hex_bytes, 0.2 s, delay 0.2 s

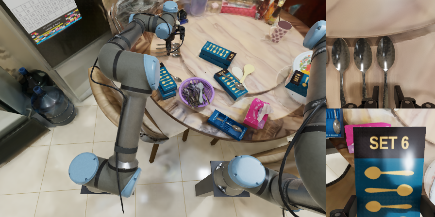R 612 623 429, 0 100 0, 60 0 80, 83. L 27 888 896, 0 100 0, -1 0 -100, 24. Camera 933, -1 88 47, 100 1 0

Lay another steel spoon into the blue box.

8008008008008008000EA80980089A800800800BB2
